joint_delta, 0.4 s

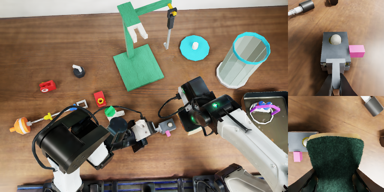R joints 25 70 45 -52 2 5, 218 -149 110, 22 8 -97, 37 -93 1, 41. L joints -42 110 12 68 25 15, 196 -27 27, 30 -83 -47, -94 -34 1, 9. Camera -1 5 890, 36 0 -93, -4 -100 -1

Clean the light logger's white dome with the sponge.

R342437466433468302495 L500500500500500500491
